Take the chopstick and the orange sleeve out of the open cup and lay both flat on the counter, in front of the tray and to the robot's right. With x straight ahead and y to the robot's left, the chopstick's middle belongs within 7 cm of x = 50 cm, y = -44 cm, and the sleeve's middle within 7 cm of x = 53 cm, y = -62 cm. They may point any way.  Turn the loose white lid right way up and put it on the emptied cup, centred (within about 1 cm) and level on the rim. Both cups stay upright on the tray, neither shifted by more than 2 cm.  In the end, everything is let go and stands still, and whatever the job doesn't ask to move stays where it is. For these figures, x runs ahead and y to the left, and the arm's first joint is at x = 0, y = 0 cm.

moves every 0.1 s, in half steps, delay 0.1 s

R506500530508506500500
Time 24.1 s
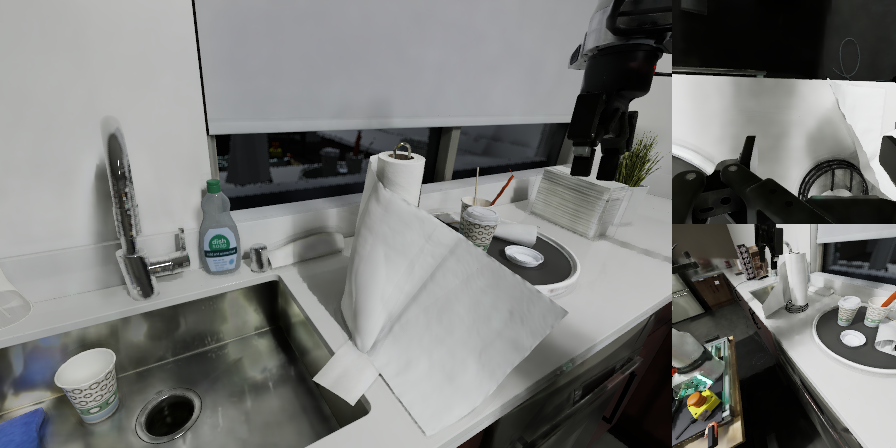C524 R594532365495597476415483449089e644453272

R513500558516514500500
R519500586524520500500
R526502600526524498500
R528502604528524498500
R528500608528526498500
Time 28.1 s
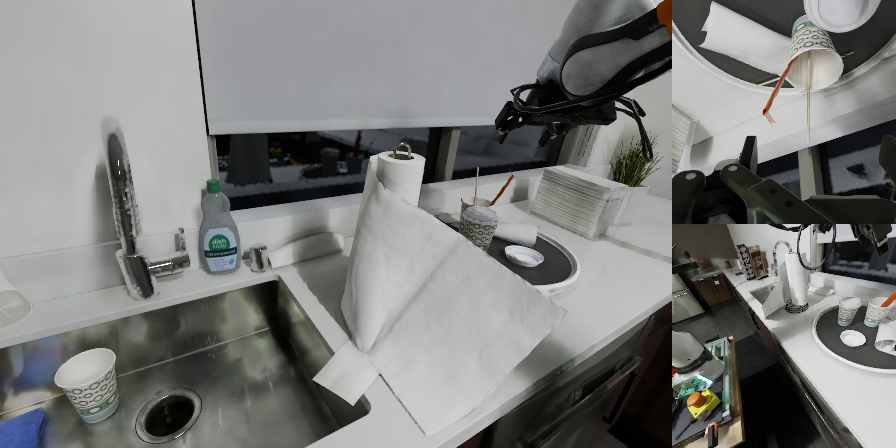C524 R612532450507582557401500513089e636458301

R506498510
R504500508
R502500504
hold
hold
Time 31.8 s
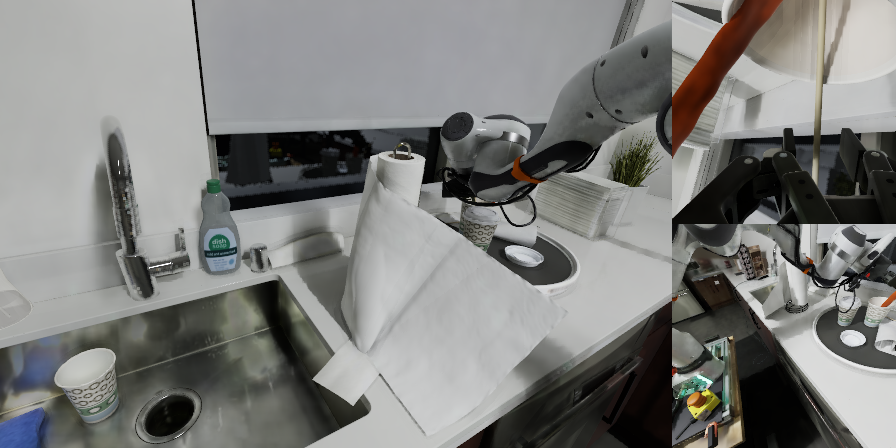C524 R612568493552554566416520550039e614500342

hold
hold
hold
hold
hold
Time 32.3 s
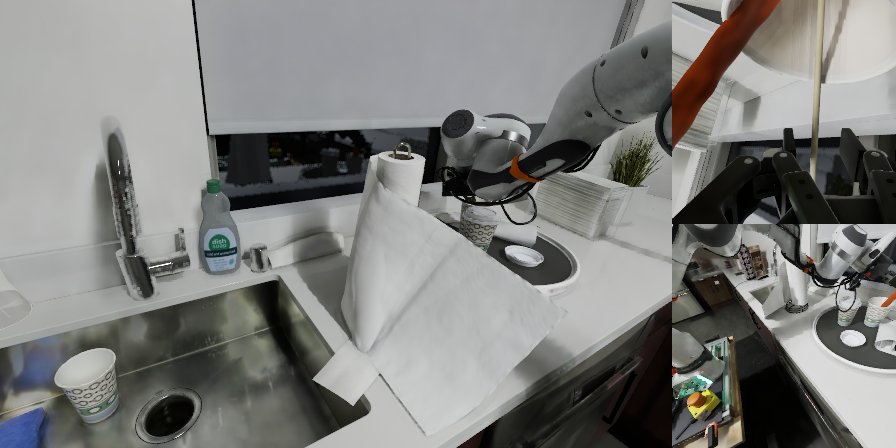C524 R612568493551555566415520549039e614500342

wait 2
R502498496500500500492
R504498496500500500492
R504498496500500500464
R504498496500500500470
R502498496500500500474
R502498496500500500484
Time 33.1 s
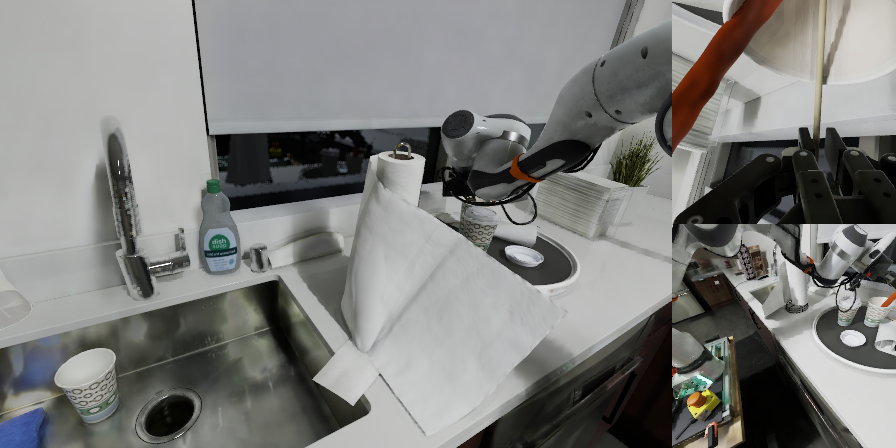C524 R612568493551555566415521549011e614500342

R502498496500500500494
R502498496
R502498496
R502498496
R502498496
R502498496
R502498496
R502498496
R502476502
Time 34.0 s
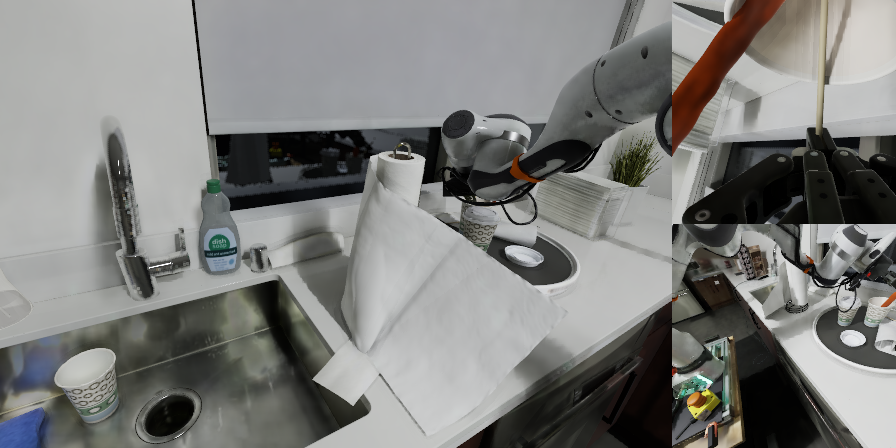C524 R612568493551555566415521549004e614500342

R502456508
R502428518
R504408524
R504394530
R503388534
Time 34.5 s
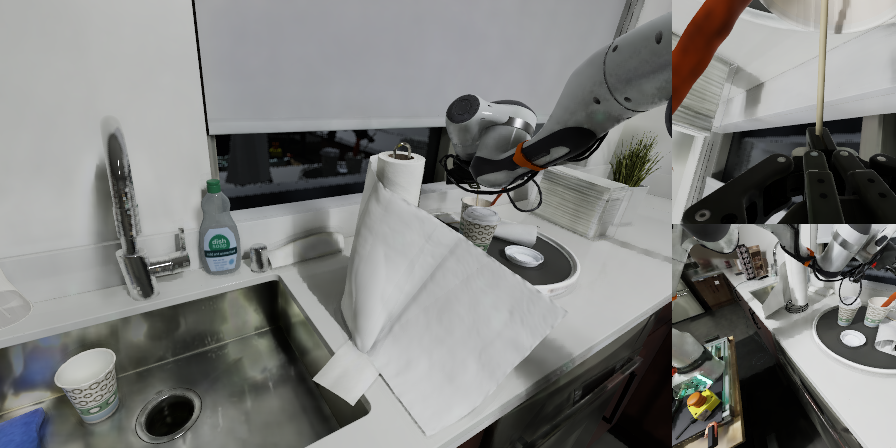C524 R614557495551554567415520549004e616498341

R501388538
R499392540
R497430532
R494470526
R492504520
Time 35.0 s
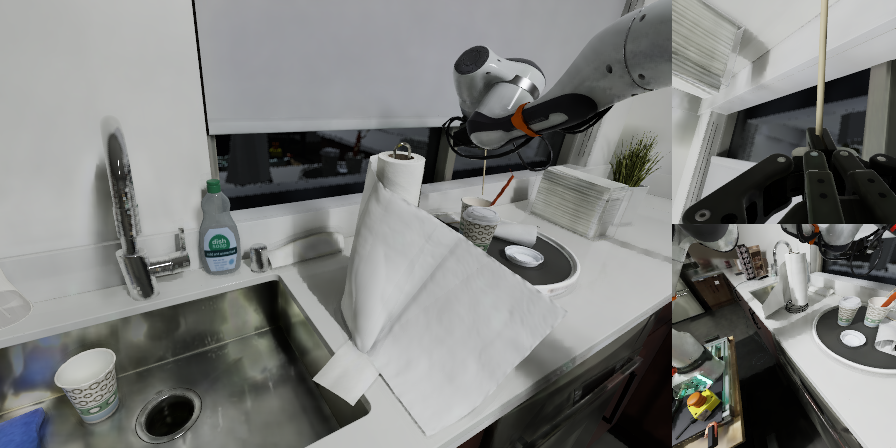C524 R615535499551554566415520549004e618498342

R492522518
R490514516
R490496514
R490476510
R490466506
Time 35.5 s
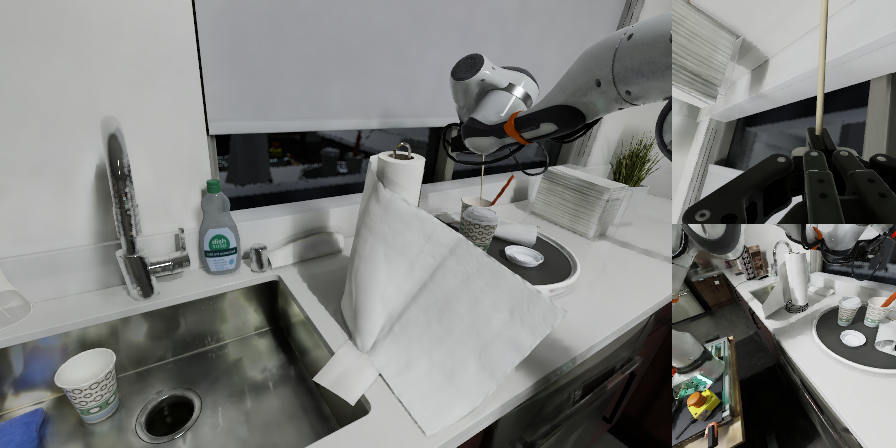C524 R615540501552556565416522549004e618503345

R494470500
R496484498
hold
R502506496
R502506496
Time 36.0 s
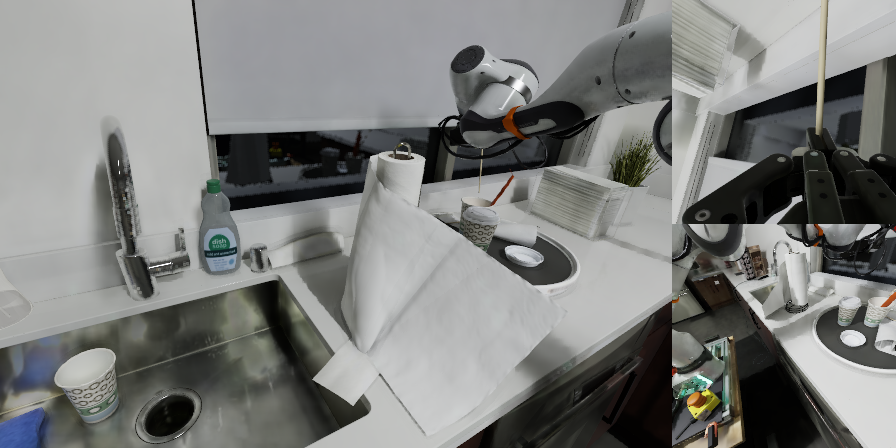C524 R614536502551555566415520549004e618504345

R502506496
R502506496
R502504496
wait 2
R500496498
R500496498
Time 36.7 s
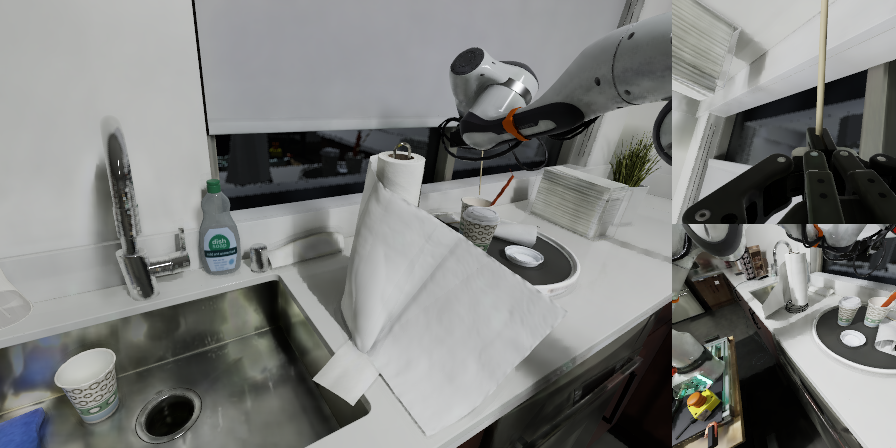C524 R614537502552555565415521549004e618504345

R500496498
R500496498
hold
hold
hold
R496500502
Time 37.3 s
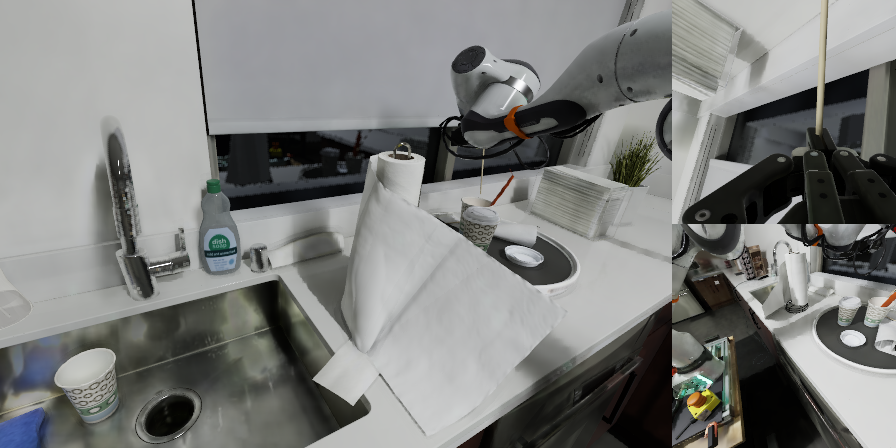C524 R615536501552555565415521549004e618503345

R496500502
hold
hold
hold
hold
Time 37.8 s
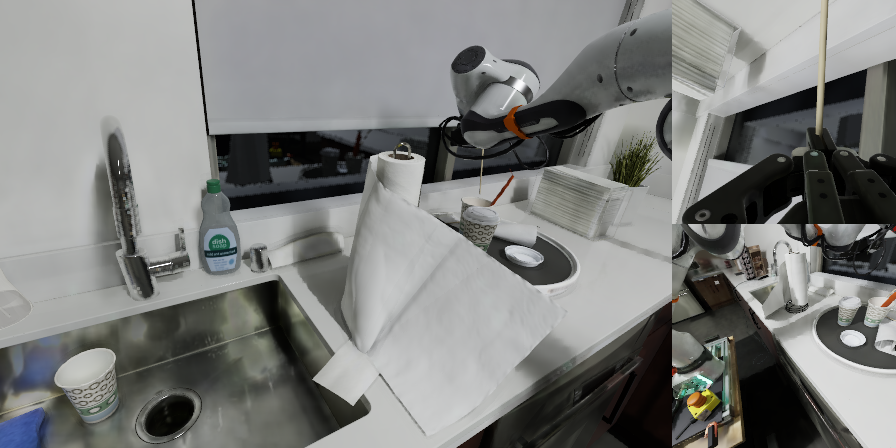C524 R614536501551555566415521549004e619503345

hold
R524510512498500502496
R548518523494500504496
R573528533490500508496
R585536543486498508496
R587536547486498508496
R584544531484498510496e549586539
R580552513482498512496e544544523
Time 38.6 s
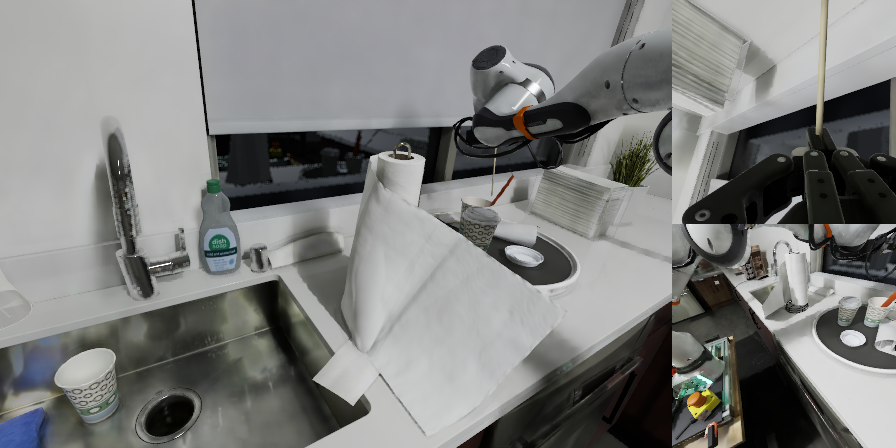C524 R627541505549562561415519549004e624508349

R578554497480498512496
R572550481480496514496
R569552467478496516496
R567554455476496516496
R565550443474496516496
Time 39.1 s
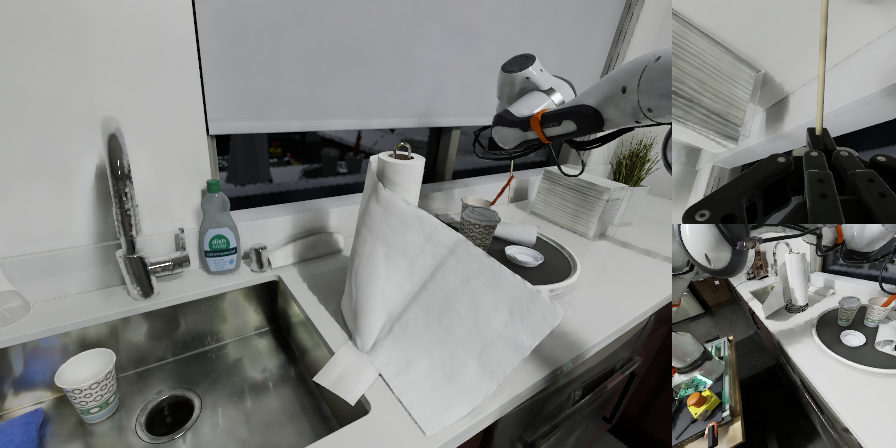C524 R643551505544572554414517547004e632510351

R561548435472494518496
R559548431472494518496
R559550427474494518496
R559550427474496518496
R559552425474496518496
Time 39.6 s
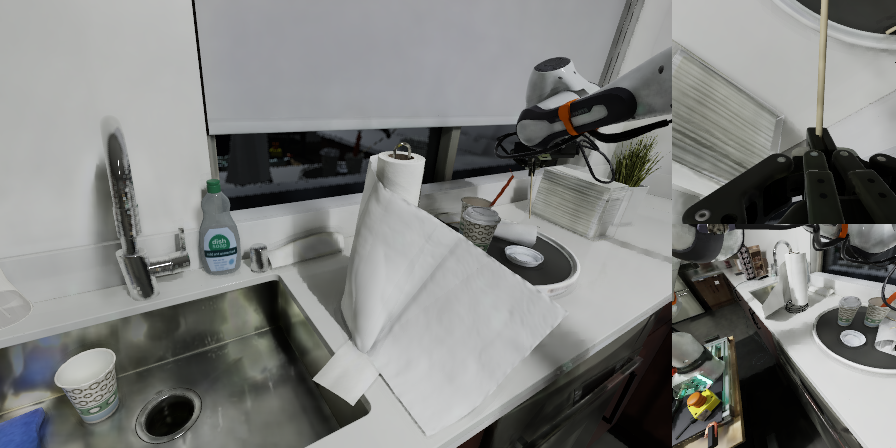C524 R655560495536583543412515545004e639500348

R559550425474496518496
R559550423476496518496
R559548423476496518496
R559546421476496518496
R557546421474496518496
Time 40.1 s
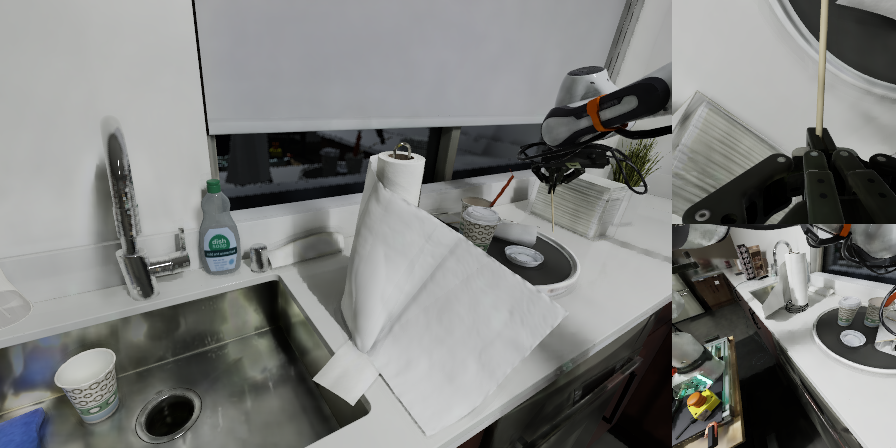C524 R666570484526591531410511543004e647494344

R557544419474496518496
R539530439480496512496
R539528441480496512496
R541532437480498514496
R549538429476498518496
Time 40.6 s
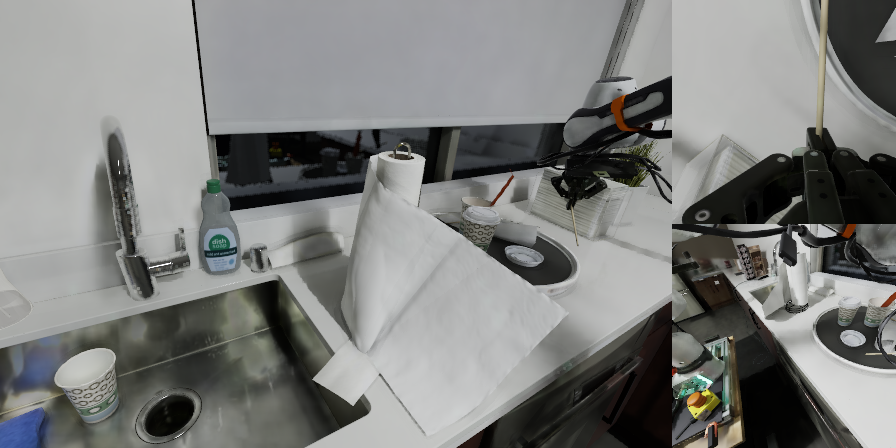C524 R675578473518596520409509541004e653492342

R559542425476498518496
R565542425476498518496
R563542427476498520496
R559544431476498520496
R555548435478496520496
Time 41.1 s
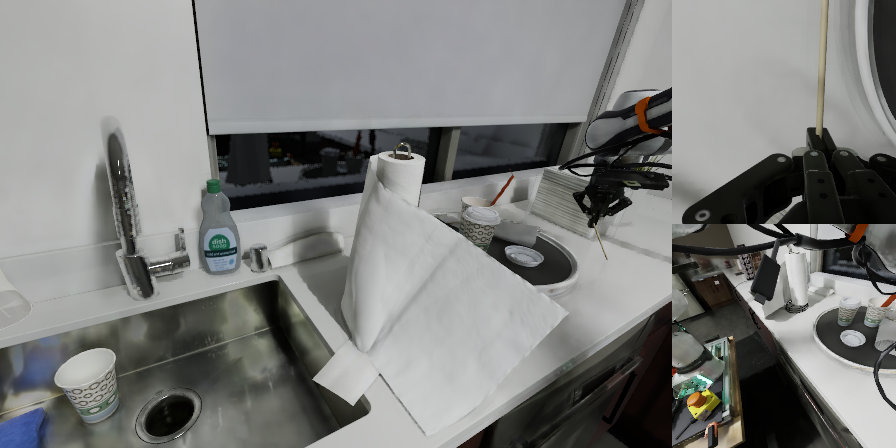C524 R686587460509599507409506540004e660492341

R553550441480496520496
R545562451482498518496
R537566463486498514496
R528564476488498512496
R518550486492498510496
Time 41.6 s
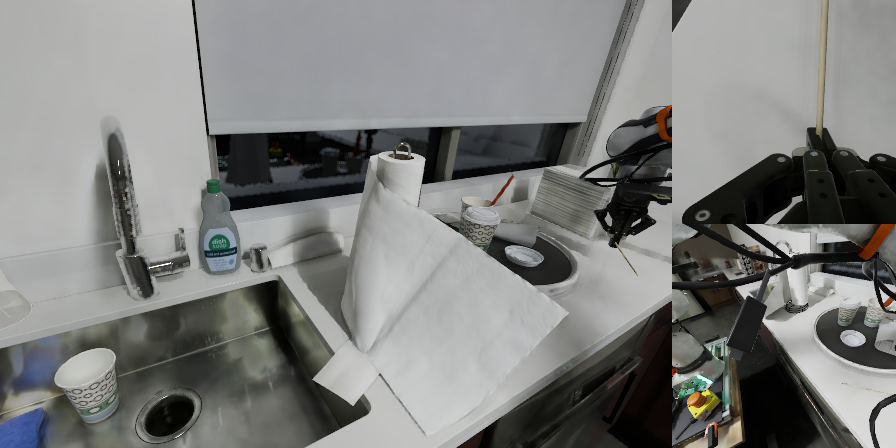C524 R695596449501600495408503540004e665494341

R510542496494498510496
R508534504498498508496
R508530508498498506496
R510528510500498506496
R512526514
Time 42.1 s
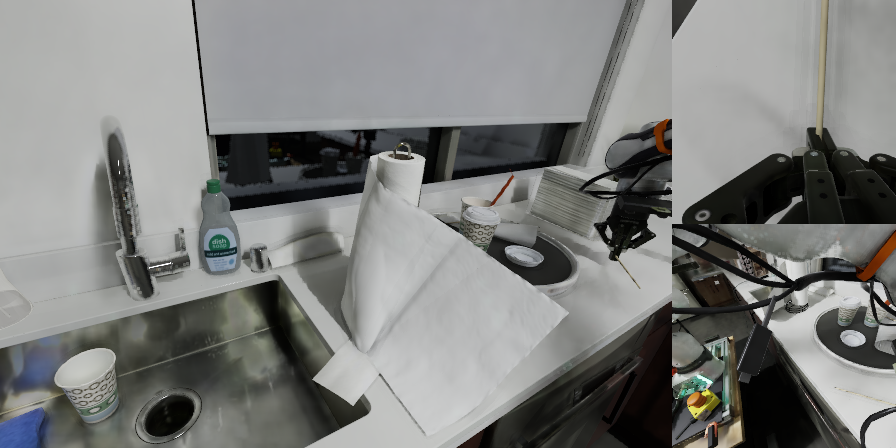C524 R695604446499600492408503539004e667497342

R512526516
R514526518
R514526518
R514522518
R514516518504500504518
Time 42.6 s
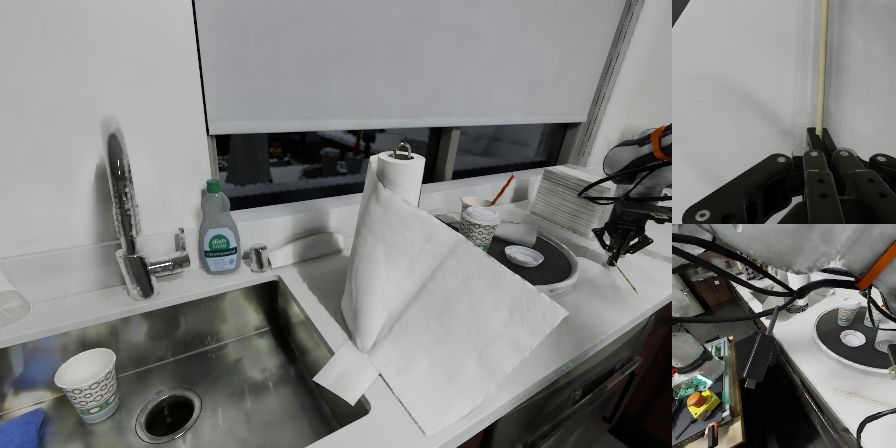C524 R695608445499600491408502539004e667499343

R516510518504500504518
R516506518504500504516
R516506518504500504506
R514506518
R512506516
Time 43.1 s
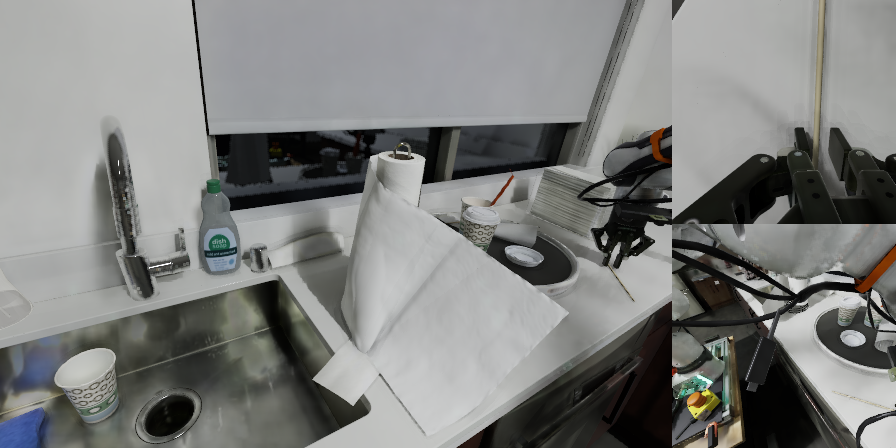C524 R696609446498600491408502539022e668499343

R508506512
R504504508
R498502504
hold
R496500498
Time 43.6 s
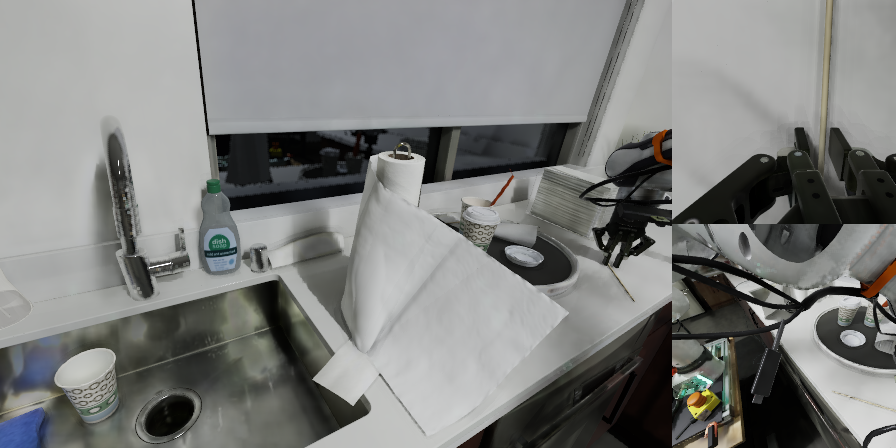C524 R697609448497600493408500539022e669502344

R496500496
R498500494
R498500494
R498500494
R498500494
R498500494
R498500494
R498500494
R498500494
R498500494
R498500494
R498500494
R498500496
R498500496
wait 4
R500472500
R502444500
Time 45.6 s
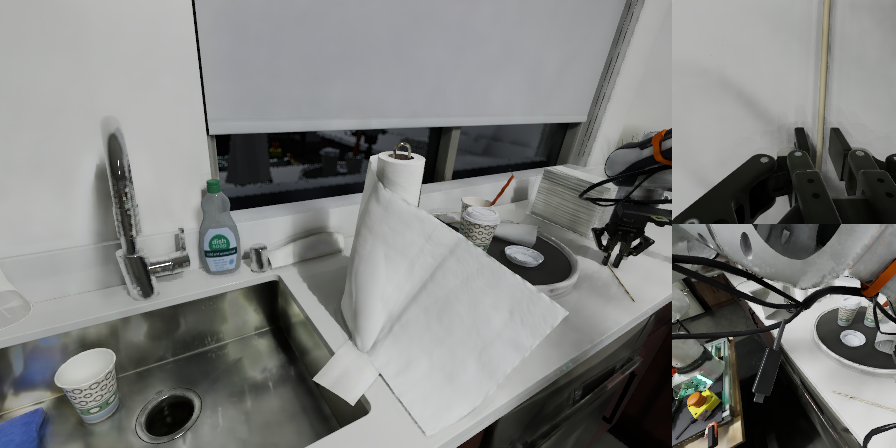C524 R697609448497600492408500539022e669502344

R488410502496508506500
R476382506494516514500
R458390511490526524507
R448412515488534528507
R446440517487538532508
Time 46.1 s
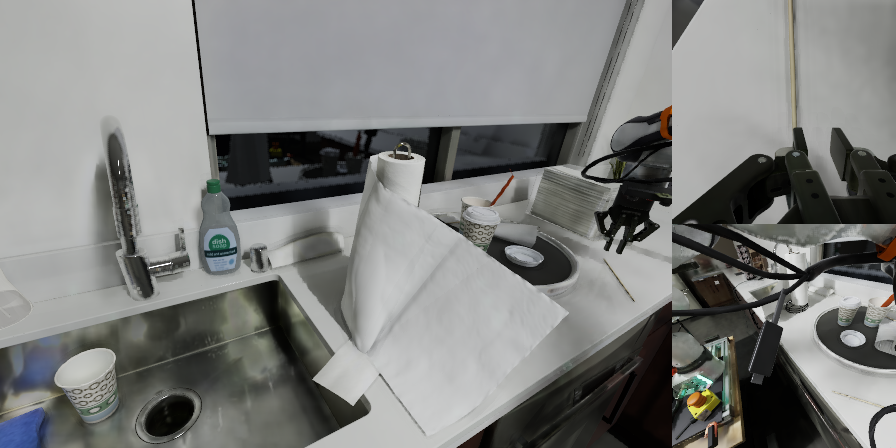C524 R691595445488598486411495545027e668499343

R448460519487540532500
R450472523487540534507
R452474525487542534500
R454472529487542536506
R454468529487544536500
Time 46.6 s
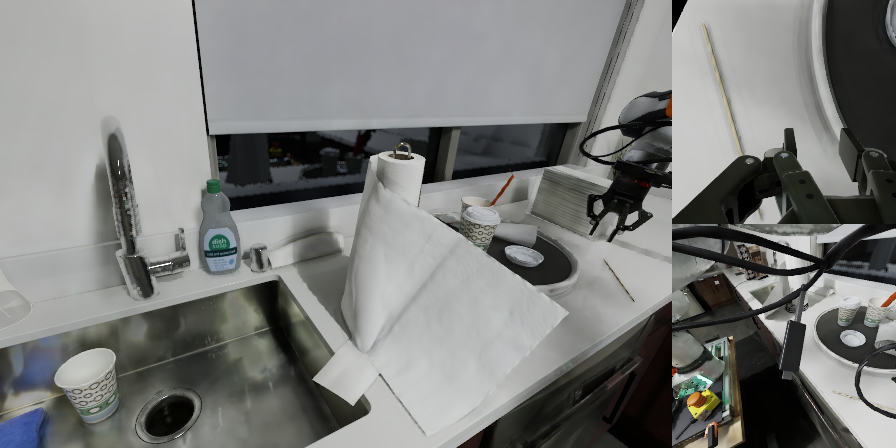C524 R677587444464591480425484564038e670504345

R457464533485544536505
R459464533485544534500e520578516
R459464537485544534500
R461464539485542534500
R461462539483542534500
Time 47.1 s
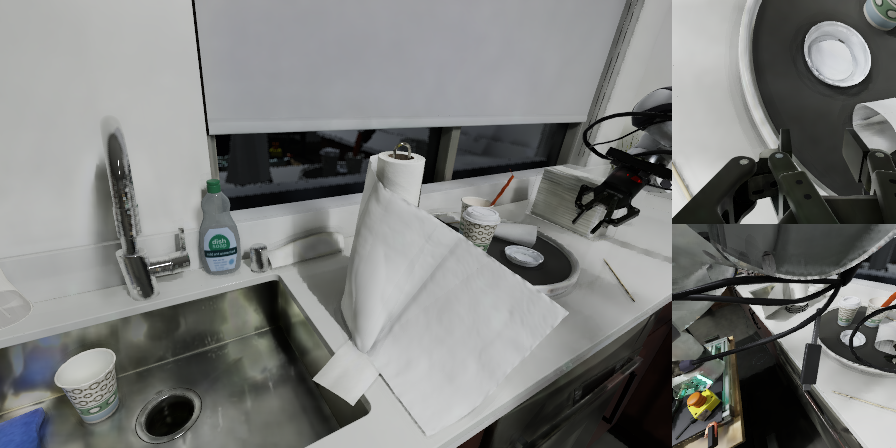C524 R665581447440578481446478582043e672513346

R463462541483544536500
R465462545483544536505
R467462545483544536505
R469462548481544534500
R467464553481544534500
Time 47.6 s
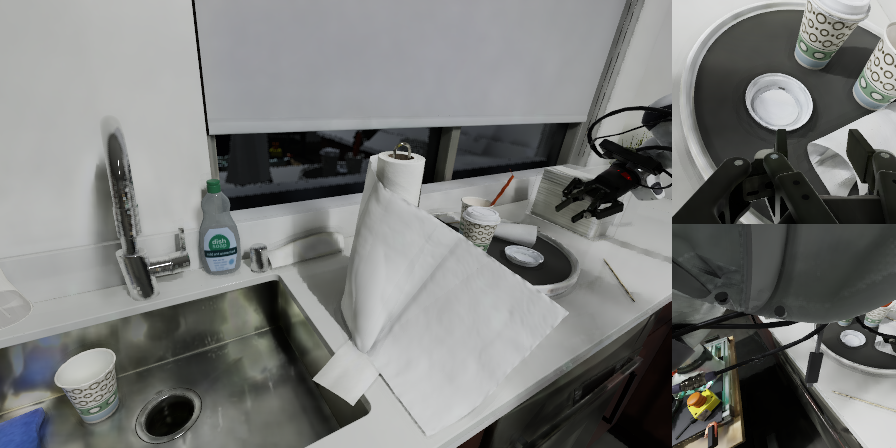C524 R654574452421560489471479593048e675518347

R467464555481544534500
R467466557481546534500
R469466554479546534500
R471464552477544534500
R461462551477542532500
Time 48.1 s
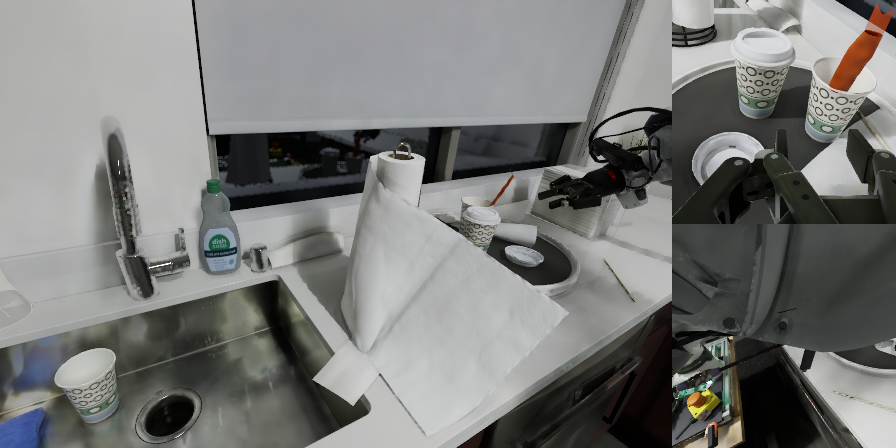C524 R644568461408539503498487599048e676517346

R453462551477542532500
R469472536482532520500
R460486527486524512500
R458496523490518504500
R456500523492516502500
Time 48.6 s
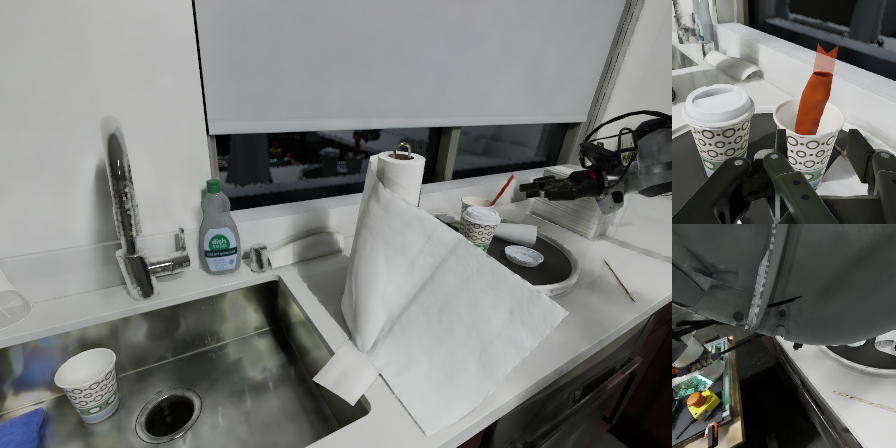C524 R632565468404522516516498599048e676513345

R460502523492514500500
R468504523494512498500
R478502520496512498500
R488502520496510496500
R496500520496510496500
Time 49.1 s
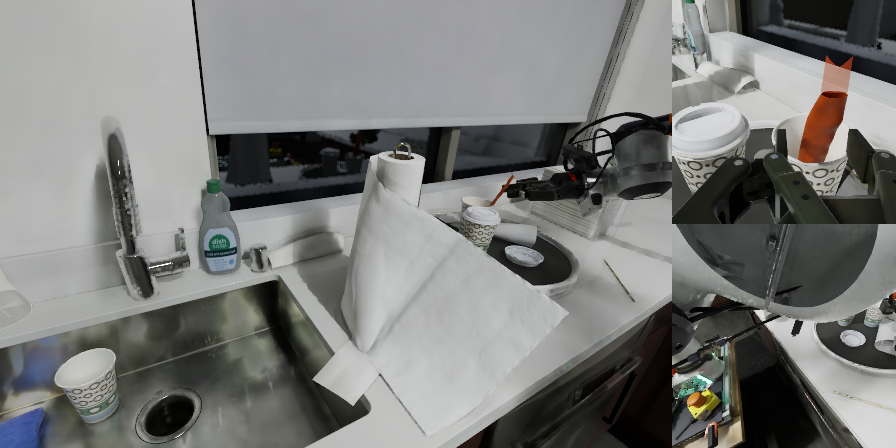C524 R621566470404520517518500598048e673512346

R502498520498510496500
R504498520498510496500
R504498520498510496500
R502498520498510496500
R504498520498510496500
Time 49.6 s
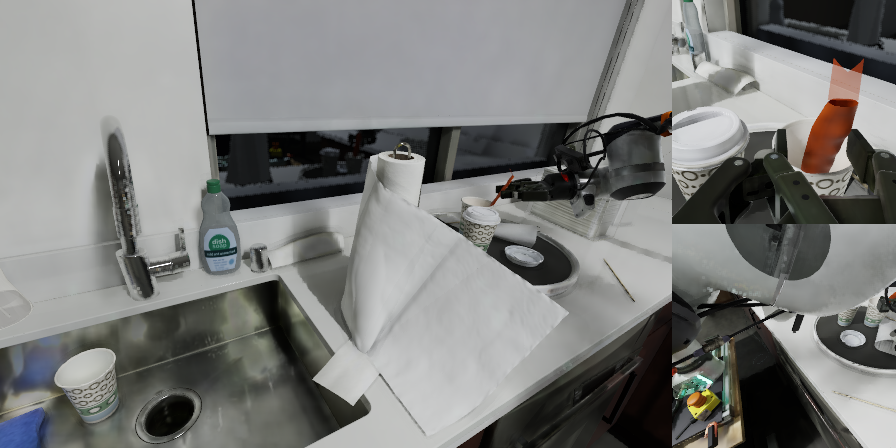C524 R617567471404521517518501598048e671512347

R510498520498510496500
R516496518498510496500
R520496518498510498500
R520494518498510498500
R520496518498510498500
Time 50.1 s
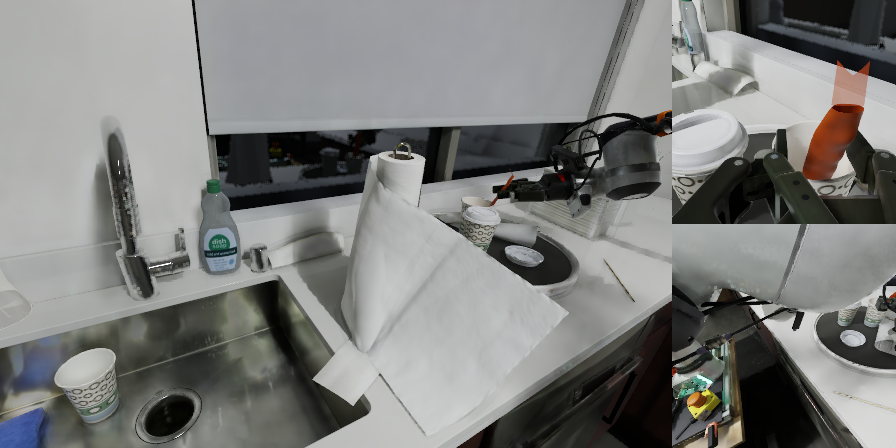C524 R616567471404521518518501598048e671512347

R518494514498508498500
R514494506
R510494502
R506498498
hold
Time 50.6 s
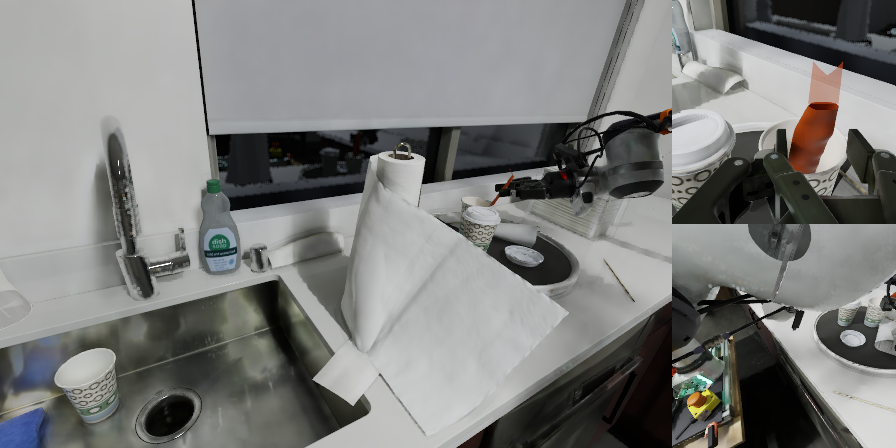C524 R618567474405522522522501597048e671511346

hold
hold
hold
hold
hold
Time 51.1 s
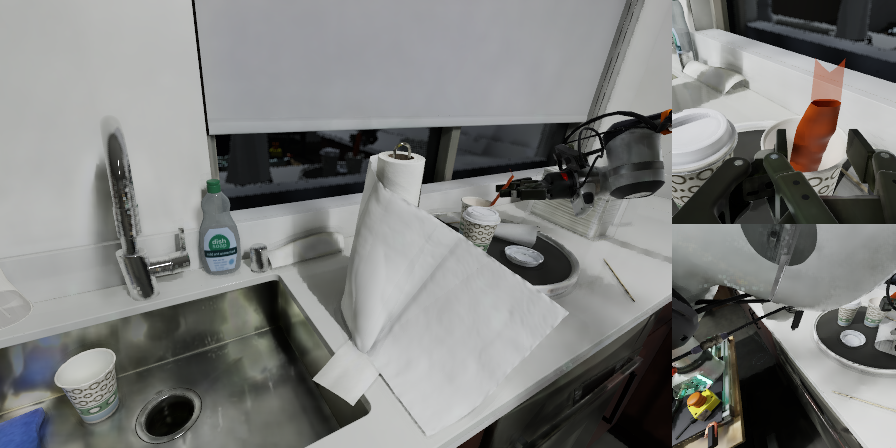C524 R618567473405522521522502597048e671511346

hold
R496500502500500500493
R492500504500500500493
R492502504500500500460
R492502502500500500460
R494504502500500500463
R494504502500500500473
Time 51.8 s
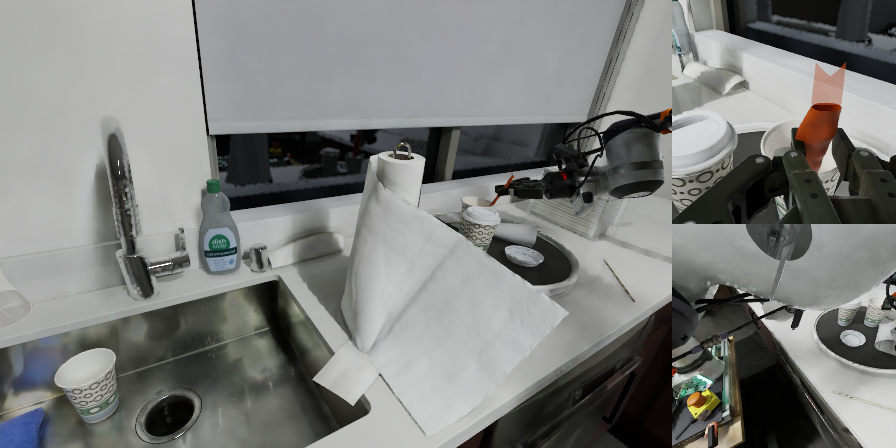C524 R618567473405522521522502597022e671511346

R496502502500500500484
R496502504500500500491
R496502504500500498491
R496502504500500498491
hold
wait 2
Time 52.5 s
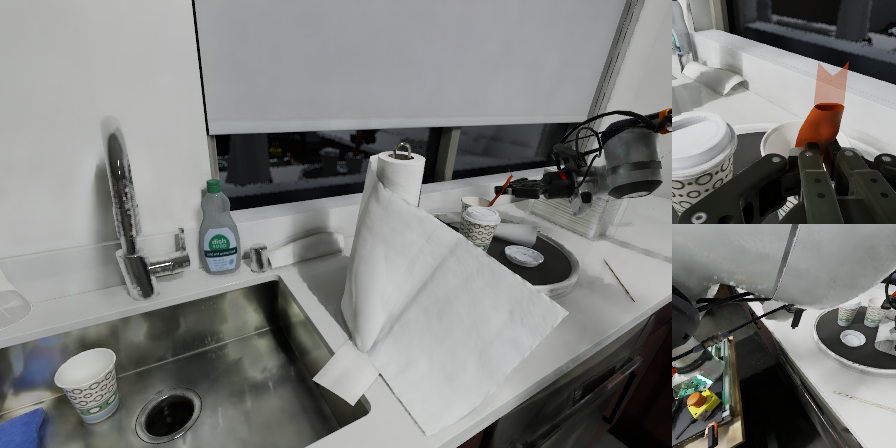C524 R617567473405522522522502597010e671510346

hold
R508480500
R512458500
R518428500
R522406496
R526388492
R528378486
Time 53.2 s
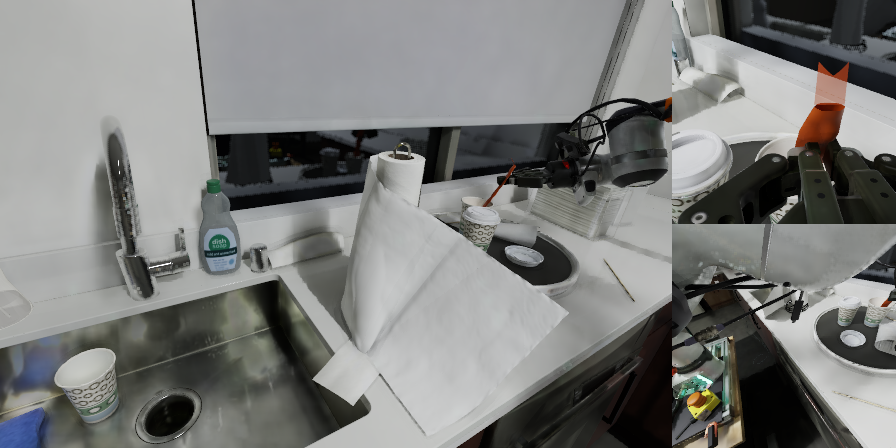C524 R618558475406523523524501597010e670507345

R530376484
R530376484498496504491
R522414484498494504491
R514452484500494504491
R508484486500494504491
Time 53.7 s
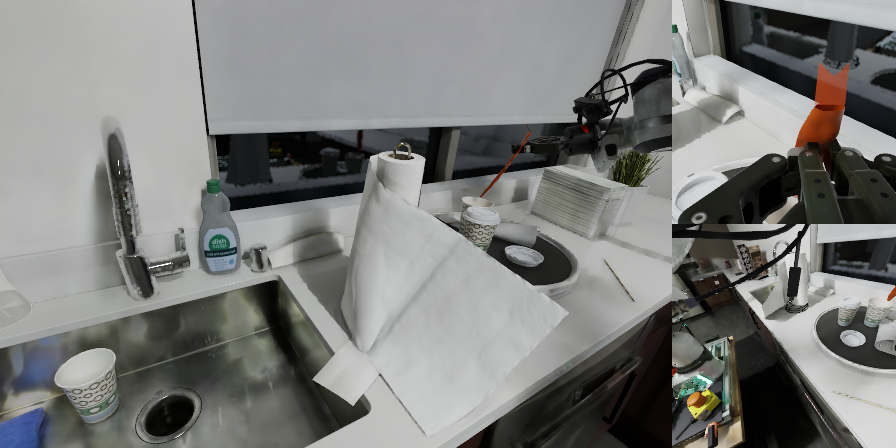C524 R623537475406524524524500597010e670499342

R504500486498494504491
R504502486498496504491
R506502488498496504491
R506502490498496504491
R506502492
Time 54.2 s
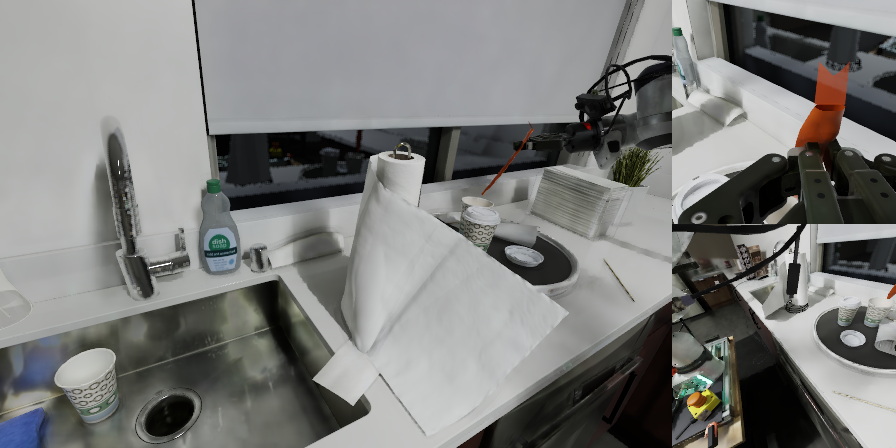C524 R623535474405524522523501597010e670499341

R502500496
hold
R498496502
R498498502
hold
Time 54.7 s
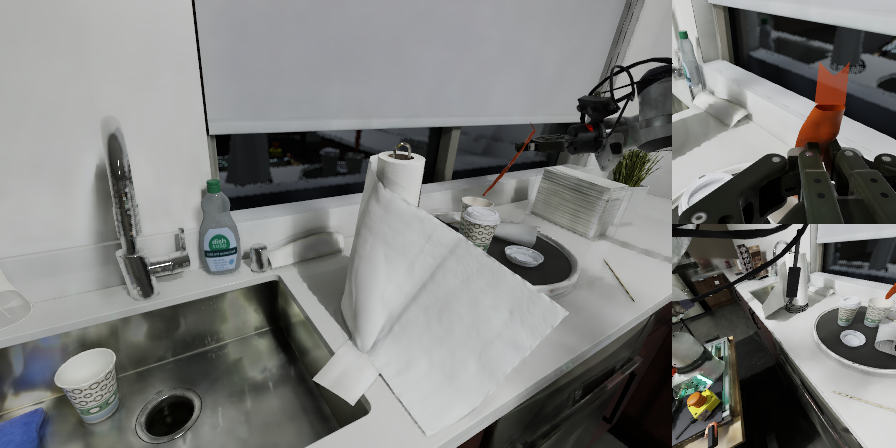C524 R623536473405522521522502598010e671499341

hold
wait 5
R518500496504498490491
R536500491508496482491
R562502483512492470491
R582506473513488462491
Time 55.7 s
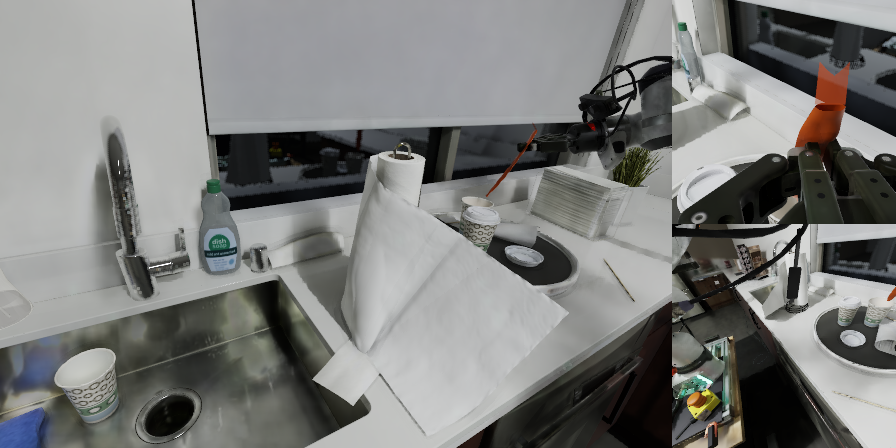C524 R626536473406526521521499598010e672499341

R566504475511490468491
R568514473513490466491
R568526471515488462491
R556528471513488466491
R562530469513488464491
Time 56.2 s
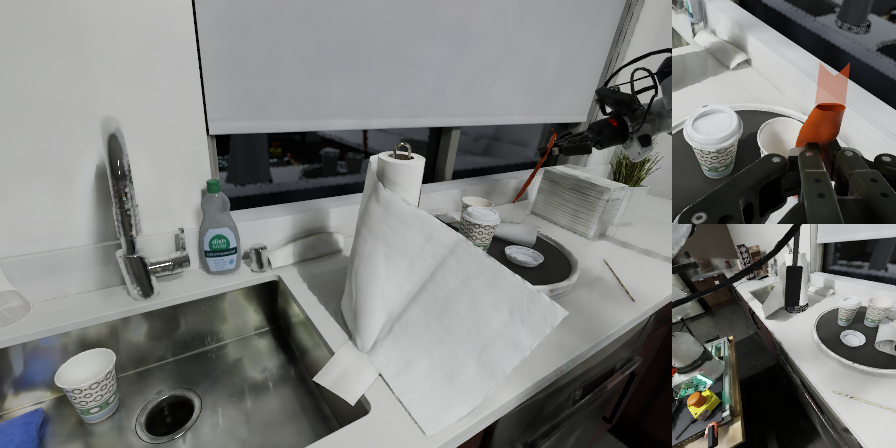C524 R640539470412544519515489598010e673498340

R567534467513486462491
R562530469511488466491
R565532467513486464491
R569536465513486462491
R561534467513486464491
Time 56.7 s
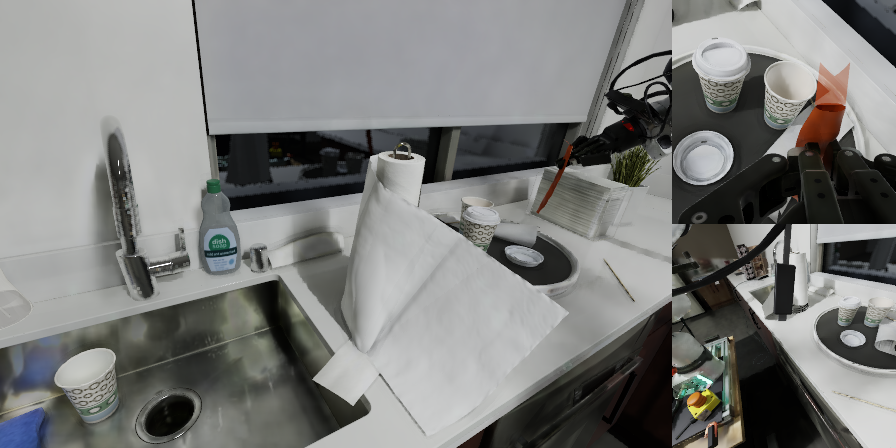C524 R652546467422560518507480598010e674497339

R563536465513488462491
R567542465513488460491
R561538467513488464491
R565540465513488462491
R569544463515488460491
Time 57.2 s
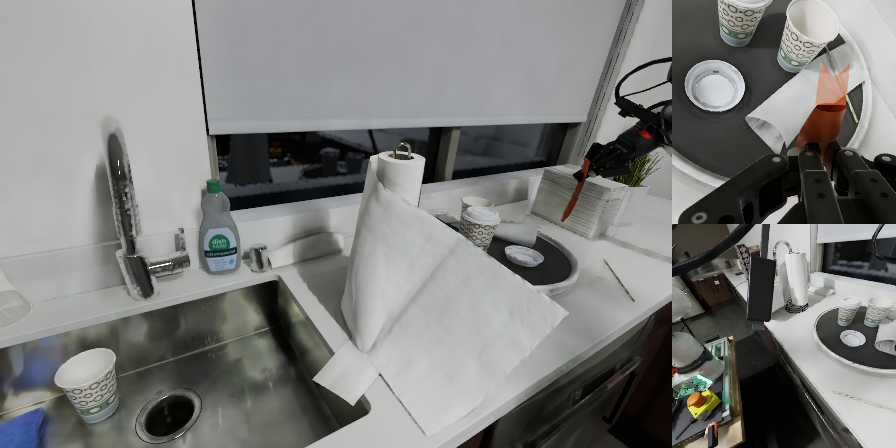C524 R665554463434573517495473596010e674493337

R561540465513490464491
R565542461513488462491
R569542457513488460491
R563538459511488462491
R567540457513488462491
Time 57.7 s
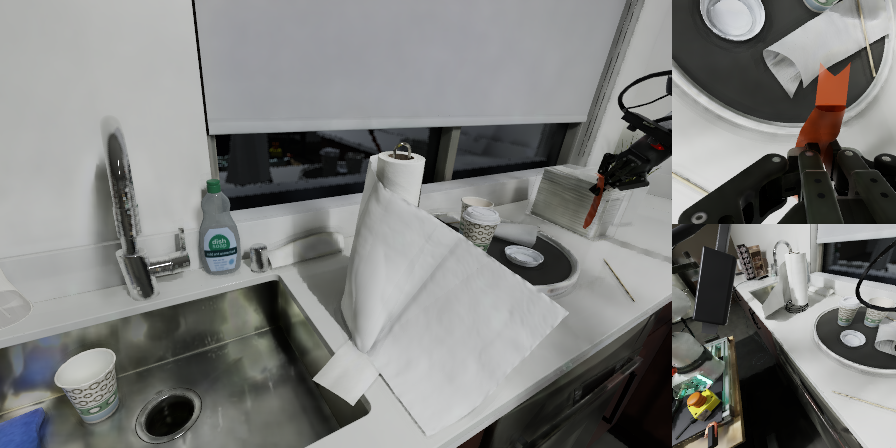C524 R678562460450584520484468593010e673489334

R571542455513486460491
R563536457511488462491
R565538455511488462491
R569538453513486460491
R561534455511488462491
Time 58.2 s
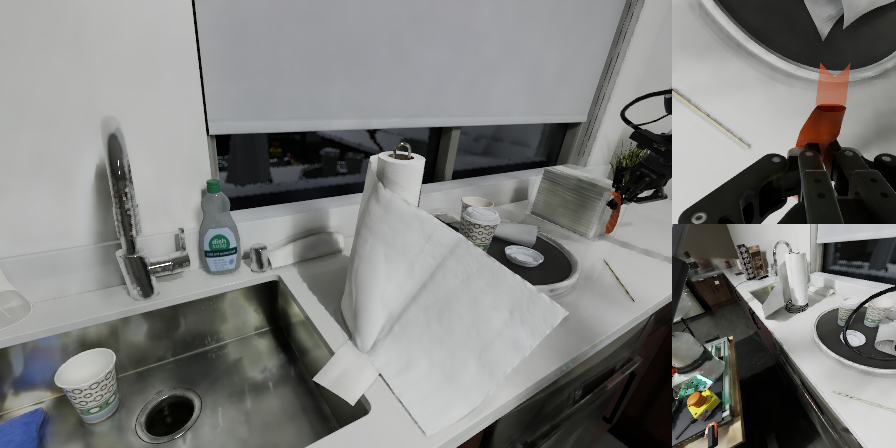C524 R691571457467591524471466590010e672484331

R567536453511488462491
R571538451513486460491
R563532453511486464491
R565534451511486462491e472464476
R571534451511486460491e472468480
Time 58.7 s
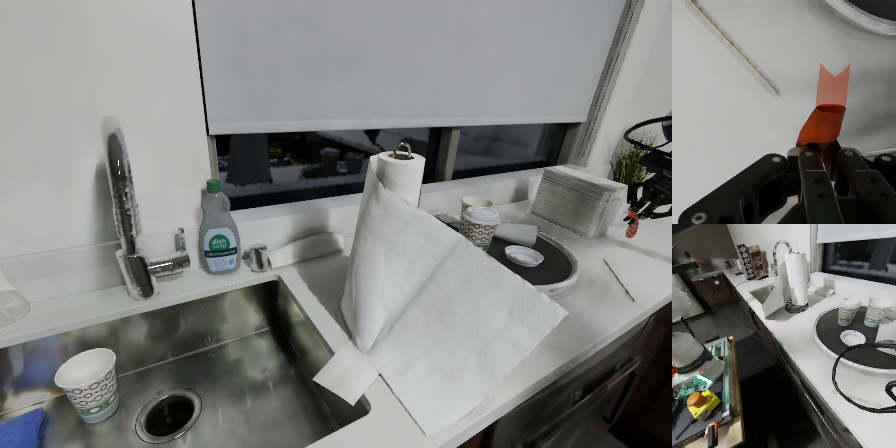C524 R704580454486594530459466585010e671481328

R563528453509488462491
R561536453509488464491
R561542455509488464491
R557542457509488466491
R543554461506490474491
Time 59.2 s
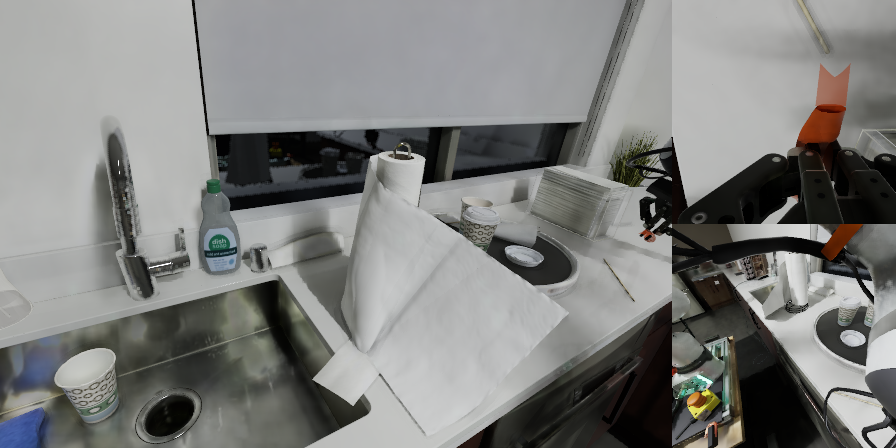C524 R716588450503593537448470580010e670481329

R530560470504492480491
R522560478502492484491
R518544484502494488491
R514536488502494490491
R512528488502496492491
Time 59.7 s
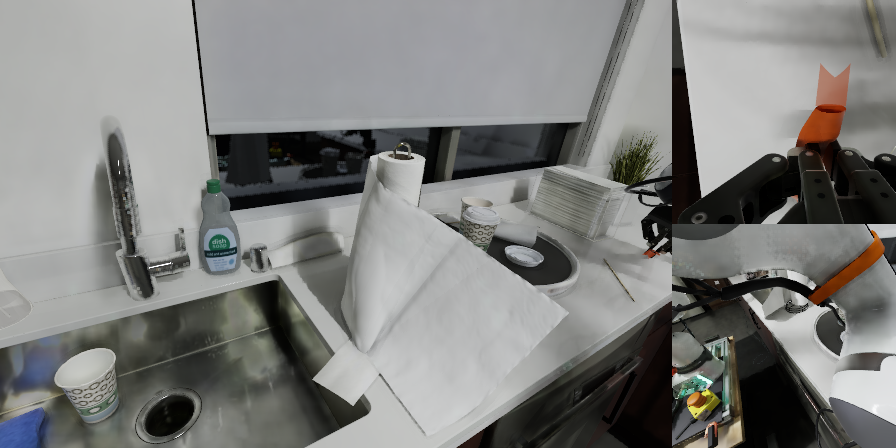C524 R720599447510592539444473578010e671484331

R510526488500496492491
R508528486498496494491
R508530484498496494491
R510530484498496494491
R512528486498496494491
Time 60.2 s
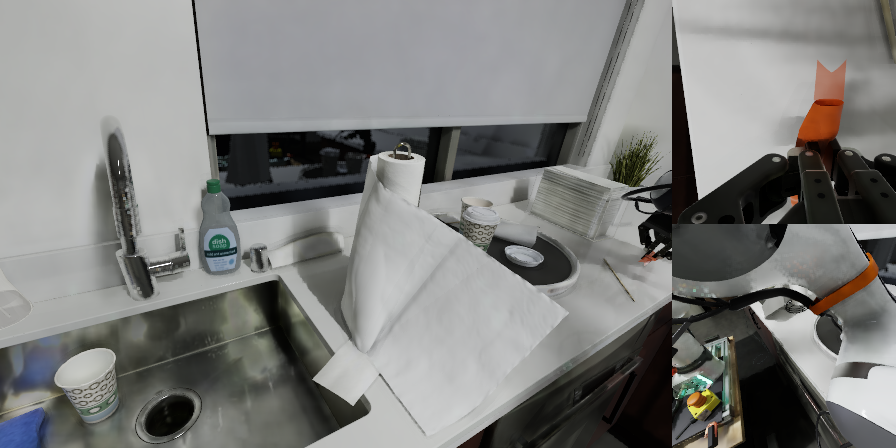C524 R720603447510591540444473578010e671486332

R512528486498496494491
R512524486498496494491
R512518488498498494528
R512512488498498496528
R512508488500498494526
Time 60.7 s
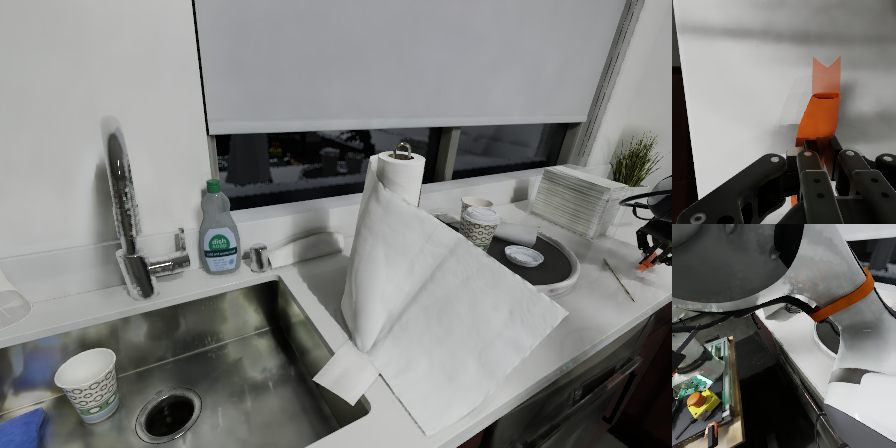C524 R719607447511591539443473578016e672487333

R514502492500498494516
R514500490500498494506
R512500490
R506500492
R500500494
